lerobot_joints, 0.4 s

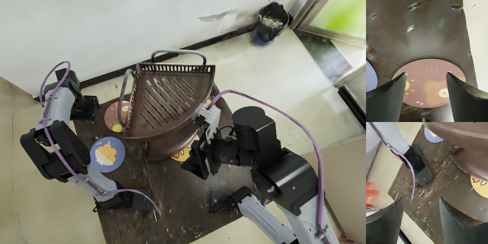R joints 32 59 83 -65 -40 6, 125 -22 346, 16 84 -51, 74 -44 -50, 48. L joints 24 113 85 -55 -10 -69, 352 381 63, 4 21 -98, 100 6 5, 55. Camera 60 -8 838, 32 0 -95, 2 -100 0
{"right_j1.pos": 31.8, "right_j2.pos": 59.5, "right_j3.pos": 82.9, "right_j4.pos": -65.1, "right_j5.pos": -39.5, "right_j6.pos": 6.1, "right_grip.pos": 55, "left_j1.pos": 24.0, "left_j2.pos": 112.8, "left_j3.pos": 84.9, "left_j4.pos": -55.4, "left_j5.pos": -10.2, "left_j6.pos": -69.2, "left_grip.pos": 63}

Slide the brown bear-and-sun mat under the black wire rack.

{"right_j1.pos": 30.3, "right_j2.pos": 63.7, "right_j3.pos": 90.6, "right_j4.pos": -63.9, "right_j5.pos": -42.0, "right_j6.pos": 21.7, "right_grip.pos": 54, "left_j1.pos": 25.1, "left_j2.pos": 118.2, "left_j3.pos": 83.0, "left_j4.pos": -51.8, "left_j5.pos": -14.3, "left_j6.pos": -74.8, "left_grip.pos": 64}
